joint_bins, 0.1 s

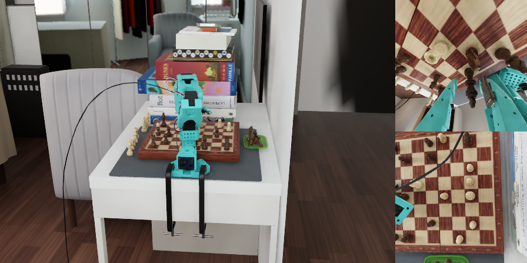R joints -13 -48 46 91 -141, 93 14 73, 5 1 -100, -66 -75 -4, 24. Camera -1045 -149 492, 93 11 -34, 12 -99 -1

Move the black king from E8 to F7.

123 129 135 126 128 58
